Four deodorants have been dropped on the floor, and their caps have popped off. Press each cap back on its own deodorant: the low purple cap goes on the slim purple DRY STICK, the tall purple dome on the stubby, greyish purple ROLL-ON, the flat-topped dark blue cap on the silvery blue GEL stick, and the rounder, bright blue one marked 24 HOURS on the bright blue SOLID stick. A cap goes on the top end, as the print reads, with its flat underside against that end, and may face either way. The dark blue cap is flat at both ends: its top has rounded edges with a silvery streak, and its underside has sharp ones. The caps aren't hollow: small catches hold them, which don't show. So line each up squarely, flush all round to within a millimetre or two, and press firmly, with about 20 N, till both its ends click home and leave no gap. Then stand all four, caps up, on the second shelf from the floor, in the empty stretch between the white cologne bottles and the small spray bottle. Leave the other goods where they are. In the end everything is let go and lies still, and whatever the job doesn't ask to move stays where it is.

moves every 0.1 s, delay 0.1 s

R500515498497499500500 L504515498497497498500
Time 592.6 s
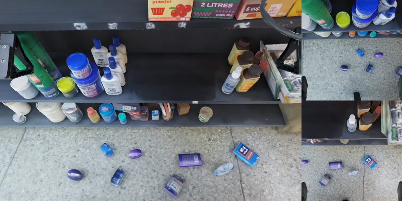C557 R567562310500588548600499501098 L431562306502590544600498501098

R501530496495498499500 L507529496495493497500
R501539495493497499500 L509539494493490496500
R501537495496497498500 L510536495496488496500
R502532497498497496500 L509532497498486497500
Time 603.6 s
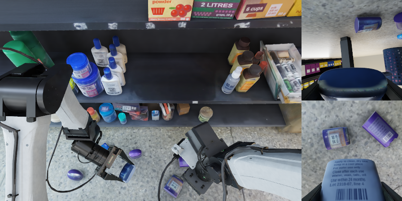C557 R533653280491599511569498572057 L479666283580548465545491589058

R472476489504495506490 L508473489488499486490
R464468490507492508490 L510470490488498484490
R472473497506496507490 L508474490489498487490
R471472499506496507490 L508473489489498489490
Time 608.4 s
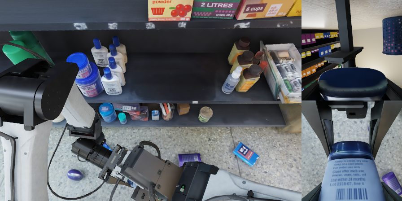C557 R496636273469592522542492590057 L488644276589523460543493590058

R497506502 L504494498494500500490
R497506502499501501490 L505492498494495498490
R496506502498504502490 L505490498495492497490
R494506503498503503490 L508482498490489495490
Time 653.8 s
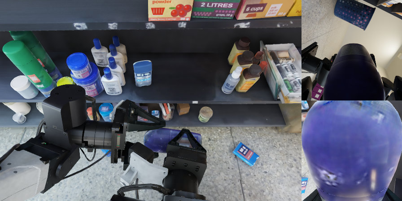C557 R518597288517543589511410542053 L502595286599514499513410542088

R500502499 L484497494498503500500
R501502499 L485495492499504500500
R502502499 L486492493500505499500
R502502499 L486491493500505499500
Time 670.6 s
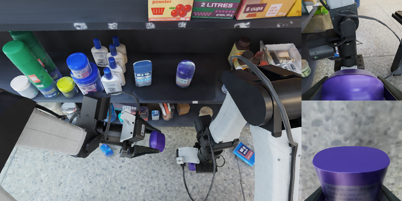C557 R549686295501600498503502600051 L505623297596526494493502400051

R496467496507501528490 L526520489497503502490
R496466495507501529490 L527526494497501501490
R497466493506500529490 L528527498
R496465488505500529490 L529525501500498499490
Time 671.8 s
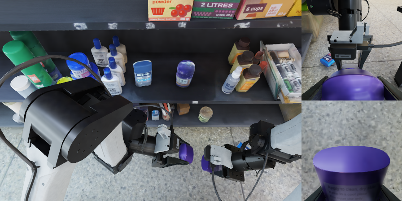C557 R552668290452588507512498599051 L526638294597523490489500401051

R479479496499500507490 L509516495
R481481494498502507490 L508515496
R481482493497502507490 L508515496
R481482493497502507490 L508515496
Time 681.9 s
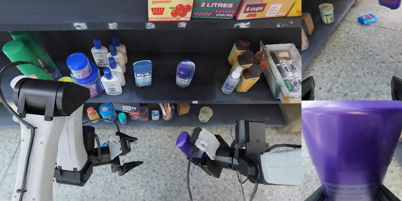C557 R531648297441572536548496588051 L486660302589535529532497405082

R497471540517521504490 L463531495495490504500
R497469542518522504490 L464533493493490504500
R497465545519523505490 L465533493493491503500
R498462546520523505490 L467533491492491503500
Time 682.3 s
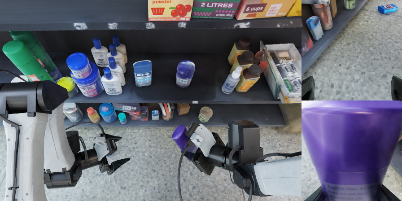C557 R527645301443568546559495581051 L472666306582538543547500411082

R498460546521524506490 L467534490491491502500
R498459545521524507490 L468534488490491501500
R498459544521525507490 L469534488490490501500
R499459544520525508490 L470535487489490501500
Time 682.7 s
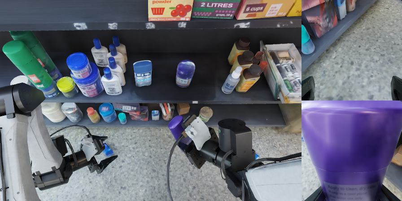C557 R522640307448562559570491571051 L458673309573542554558503419082

R500459543520526508490 L471535487489490500500
R500458543520526509490 L471535488489490500500
R497451546522529510490 L481540491489491500500
R494445551524531512490 L492545494489492499500
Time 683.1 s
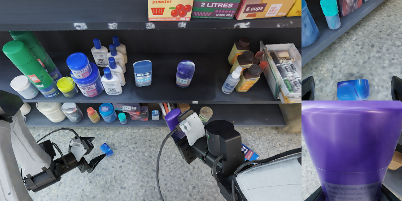C557 R519637311456558569580490559051 L445679311564544563568505427082

R493439555527534514490 L503538491489495498500
R500445547524529513490 L506526489490497498500
R502445544523530514490 L506514491493499499500
R501443543523531515490 L505511493494499499500
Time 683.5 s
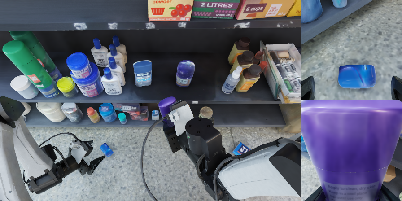C557 R514631319467548581590489543051 L443687310561547564572501431082

R495440545525532516490 L505511492495500499500
R495442547525532516490 L506511492495500499500
R500447548524531516490 L506510492495500499500
R506460551520527514490 L505508492495500498500
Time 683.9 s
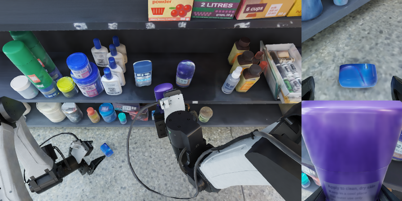C557 R509624329481537591597490524051 L443688310561548563572500431082

R509469554518522513490 L502504495497500499500
R511473543515517511490 L501502497
R513476541515514510490 L501502497
R512477538514512509490 L501502497
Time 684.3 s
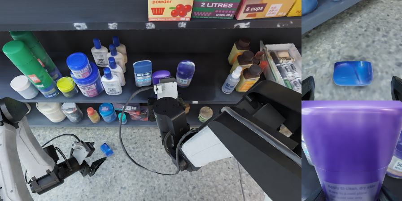C557 R507625341491532594599493512051 L444689309561549562572499431082

R509476533514510509490 L501501498
R507477524514508508490 L501501498
R505478517514507508490
R503482515514507508490
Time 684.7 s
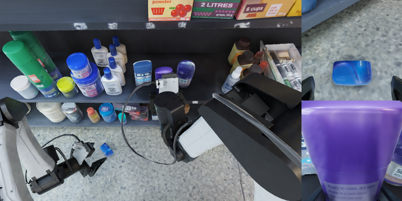C557 R509627346494531595599494508051 L444689309561549562572498431082

R504485514513507507490
R505489513512507506490
R506489511510507505490
R507491510509506504490
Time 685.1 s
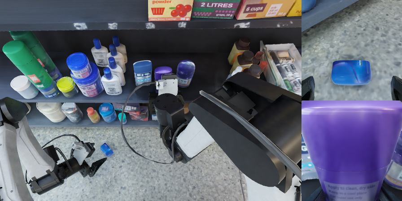C557 R508627348493526596600497508051 L444689309561549562572497431082

R508494508507506504490
R508497508507506503490
R508500508506507503490
R509502508505507502490
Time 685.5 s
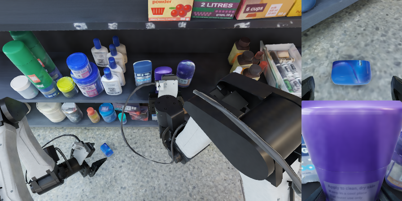C557 R508627348493523597600499508051 L444689309561549562572497431082

R509502507504507501490
R510502505503507501490
R510502505502507500490
R510502505502507500490
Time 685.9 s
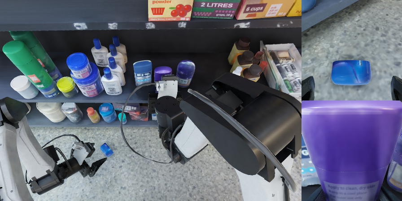C557 R507627349492521597600500508051 L444689309561549562572497431082

R510502505502507500490
R510502505502506500490
R510502504502506500490
R509502502501505500490
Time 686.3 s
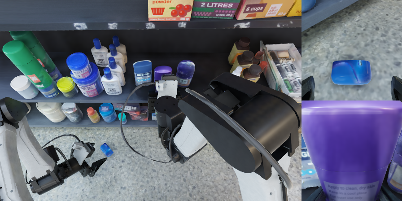C557 R507627350493520598600501507051 L444689309561549562572497431082

R509502501500505500490
R508502501500504499490
R506502500
R504502500
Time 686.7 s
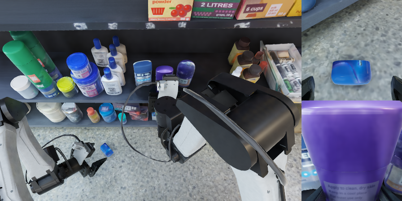C557 R508627350496519598600501504051 L444689309561549562572497431082

R503502500
R502502500
R501502500
R501502500
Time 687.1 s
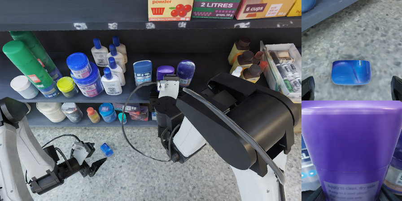C557 R509627350498518598600500502051 L444690309561549562572497431082

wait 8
R500500499500500500504
R501499500
R501499500500500500522
R501499500500500500521
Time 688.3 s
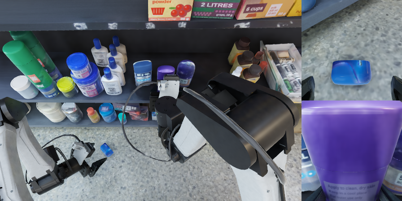C557 R510628350498519598600500502054 L444690309561549562572497431082

R499496500501500501514
R494485500505499503500
R492481500506498504500
R494481501506499504500
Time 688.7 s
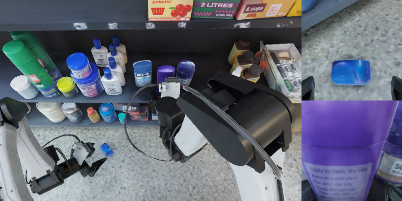C557 R512632350501524597600496500071 L444690309561549562572497431082

R494479486506499504500 L505511507
R495478471505499504500 L511523513
R495478470505499503500 L512524515
R501479472503500501500 L509520519
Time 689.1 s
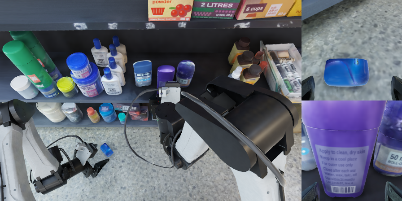C557 R512632344500524597600495502071 L447695309563550559571494430082

R509483473501501498500 L504515524504498502500
R520494471495501492500 L500509523505497503500
R524502473492500487500 L498503517504498503500
R528510476488499482500 L496497512504498502500
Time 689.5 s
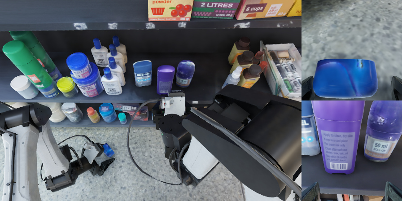C557 R516629334500526597600491502071 L451701311564550558570493429082

R531518476485498479500 L494496512505498503500
R533522476484497479500 L495496512505498503500
R534524477483495480500 L495496512505498503500
R523520483486494486500 L496497510504499502500
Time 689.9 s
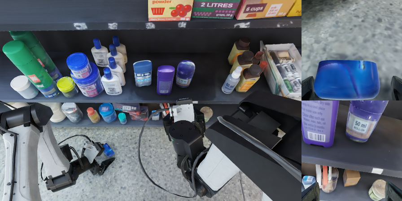C557 R526634326506537593596474504071 L450701312563550559571493430082

R522519484486492488500 L497498507503500502500
R522520484485491490500 L499499504
R520518486487491492500
R521520486486490493500 L500499501501500500460
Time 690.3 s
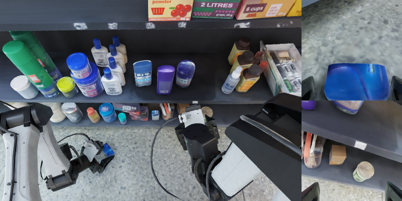C557 R537639321509548587592463511071 L450700314562550561572496431082

R521522486485488495500 L500499501501500500460
R518519487486489496500 L500499501500500500460
R518519487486487498500 L500500500500500500460
R518520487485485499500 L500500500500500500460
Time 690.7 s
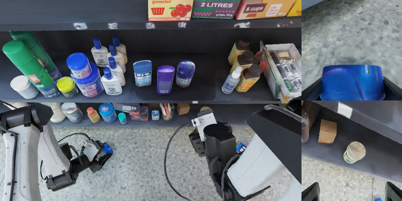C557 R547645317510559580589459519071 L450700314562549561572497430057

R516519487486485499500 L500500500500500500460
R517521485485484499500 L501487499499500499490
R516523484484482500500 L501474499498499499490
R514521485485484501500 L502468499497499498490
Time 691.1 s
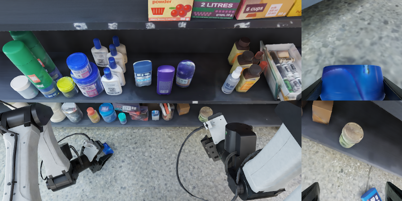C557 R557651314507569572587461529071 L450699314562550561572496431057

R515521486485483501500 L502462503495498497490
R515521489485482502500 L503462504492496496490
R513518492487483502500 L504469499489496495490
R515521488485483502500 L507472494484495493490
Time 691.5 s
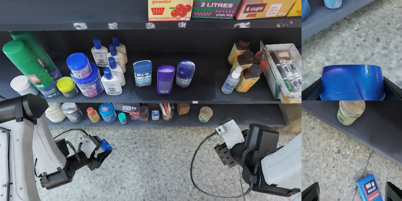C557 R568657310504578562584464540071 L451688314562550561573493432057

R514526483482482503500 L508473491481494491490
R512526482482484504500 L508476490481494492490
R514528481482485506500 L508476490480494491490
R514528480483484507500 L508476490479493491490
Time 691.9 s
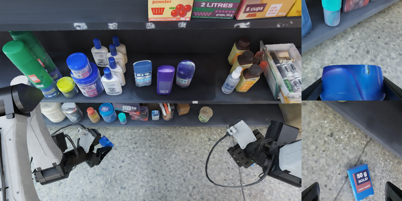C557 R578662309502585552579467551071 L453678314563553557575480437057

R514528480484485508500 L508477488478493491490
R516527483486486511500 L509476487478493491490
R515526486488486514500 L509476486477493491490
R514525489490487516500 L509478484477493491490
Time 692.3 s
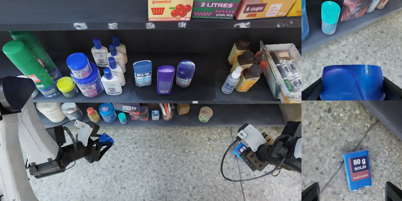C557 R590669306497591541575475561071 L455670314564556553576466445057

R513524492494488519500 L510475484476493490490
R510524493496488522500 L511474483475493490490
R502520493497490522500 L510478482477493491490
R495524496498491521500 L511476481475493490490
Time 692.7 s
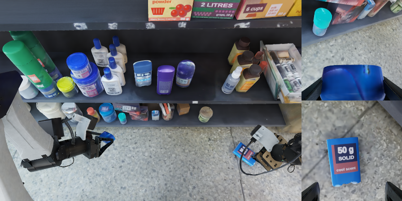C557 R603677308489592536573483567071 L458660312566559547575452456057

R488530499499492522500 L511474479472492489490
R482526498499494519500 L509480481476494491490
R478514495499496517500 L510476481476494491490
R477501492499498514500 L511473481473493489490
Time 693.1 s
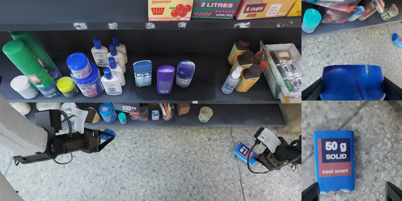C557 R607686309479591535570490571071 L460652310568560542573439469057

R480498495500498512500 L513463484472492488490
R482498495500499511500 L514457486472492487490
R482498495500499511500 L515457483470491486490
R484499495499499510500 L516458479468491485490
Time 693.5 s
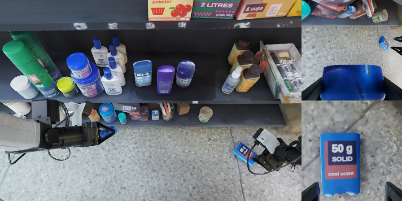C557 R605686309475590535569492572071 L463641309570562535569429487057

R487500495499500508500 L517456477467491484490
R490501495499500506500 L517454478467492484490
R493501496499500504500 L518452479468492484490
R496501497 L518451479468492483490
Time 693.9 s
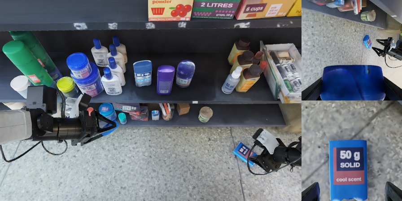C557 R602685308469588535569496572071 L467629307575561527560421512057

R498501498 L518450478468492483490
L517449479468491483490
L517448479469491484490
L517447479469491484490
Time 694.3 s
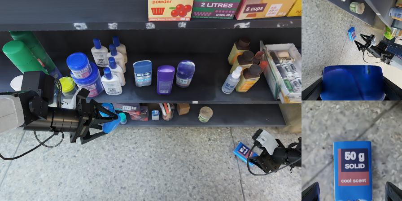C557 R601685307467588534569498572071 L471616305580557519548420536057

L517446479470491484490
L517445480470491484490
L513459482476494487490
L512461483478495487490
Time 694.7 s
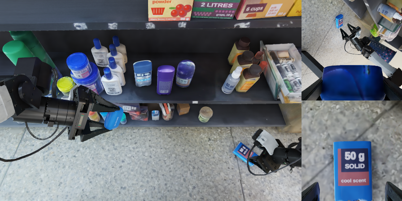C557 R601685307467588534569498572071 L475603302585551514535426557057

L511463484478495488490
L511461485480495488490
L509467487485496490490
L508470487487497491490
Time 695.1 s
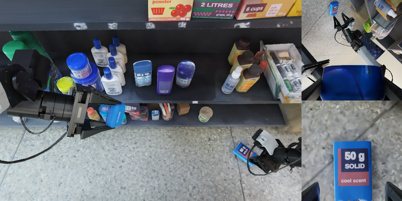C557 R601685307467588534569498572071 L478595301588546511526434570057

L507472487488497492490
L507472489489498492490
L506472489490498492490
L506474490491498493490
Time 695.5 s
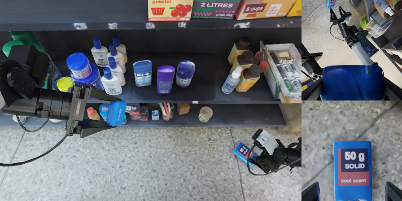C557 R601685307467588534569498572071 L479591299590543510521439577057

L506475489491498493490
L506475489492499493490
L506475490493499493490
L505478490494499494490
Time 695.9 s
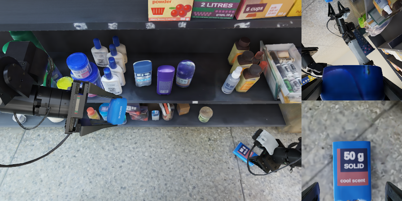C557 R601685308468588534569497572071 L480588299591541510517443581057

L504482490495500495490
L503483491496500495490
L503484491497501495490
L503485492497501496490
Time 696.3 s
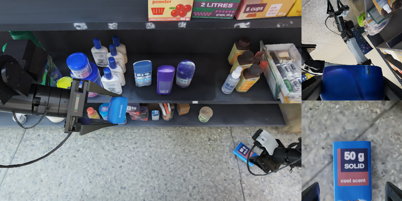C557 R601685308468588534569497572071 L480587299591540509516445582057

L503485492498501496490
L502488493498500496490
L502492493498500497490
L501496496
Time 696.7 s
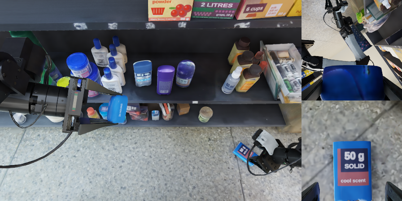C557 R601685308468588534569497572071 L481584297592538509514445582057

L500499498
hold
hold
hold
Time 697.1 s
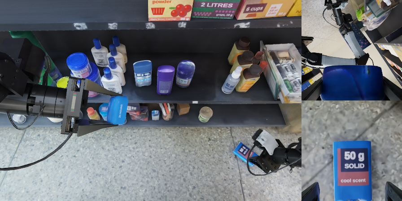C557 R601685307468588534569497572071 L481583296593536508514446583057

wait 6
R497514505 L506504502
R494528509499499500500 L512507502
R495530511 L513507502
R498527516 L514511504
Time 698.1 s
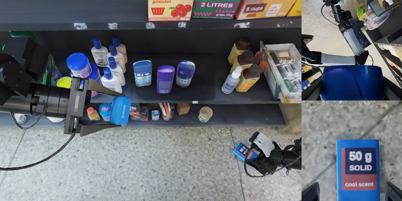C557 R599691306466588532569500573071 L483583296593536506514448585057

R503521521502501497500 L515513508503499501490
R500517514 L518519510503499502490
R501509510 L519521514504498502490
R505501510 L518524517505497502490
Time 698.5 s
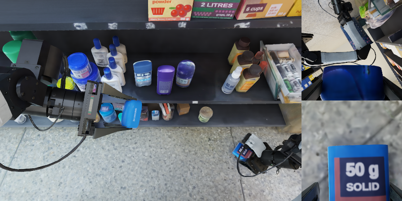C557 R597698308466589532568500573071 L489586296594535504515450585057

R506498511 L518526521505497502490
R506498510 L512520519505496502490
R505498510 L506515517504496502490
R504498509 L501510513504496502490
